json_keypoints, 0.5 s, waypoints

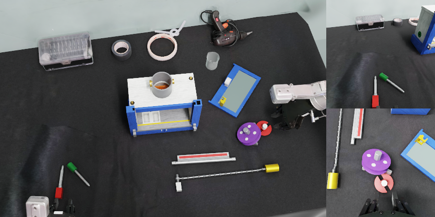R 477 -313 61, 2 53 -85, 100 -4 0, 24. L 331 294 53, 83 -14 -54, -16 -99 0, 25. Camera 88 58 1110, 41 -6 -91, -14 -99 0
{"right": {"points": [474.6, -376.9, 163.1, 455.2, -312.4, 61.3, 499.3, -314.3, 61.3]}, "left": {"points": [230.8, 310.5, 117.7, 327.1, 272.2, 53.1, 334.1, 316.3, 52.9]}}

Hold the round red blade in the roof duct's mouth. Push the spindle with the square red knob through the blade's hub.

{"right": {"points": [474.9, -376.9, 163.3, 456.4, -312.3, 61.6, 499.2, -314.1, 61.7]}, "left": {"points": [234.8, 326.2, 107.0, 328.1, 287.9, 38.3, 335.4, 330.9, 38.1]}}
